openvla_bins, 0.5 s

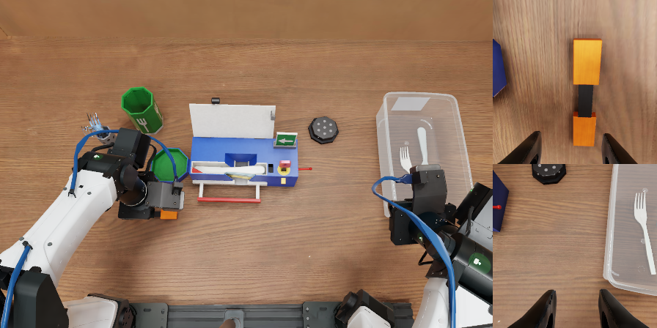R 291 79 660, -4 -24 97, 100 -9 2, 29. L -229 93 808, 1 33 94, -1 94 -33, 40. Camera 861, -1 -35 -94

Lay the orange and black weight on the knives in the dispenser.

128 128 128 128 128 128 82 128 128 128 128 128 128 111
